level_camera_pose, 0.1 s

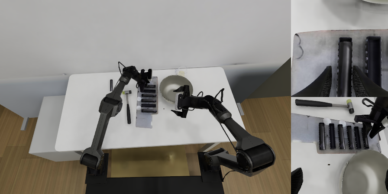R 149 787 417, -59 69 42, 13 -43 89, 99. L 10 973 647, 50 86 12, -2 15 -99, 29. Camera 1007, -1 87 49, 100 1 0
R537697354441569542513457589099 L502743412550586512498515401029

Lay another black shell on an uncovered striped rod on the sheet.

R537697354441569542513457589100 L495737413545587518517511402031
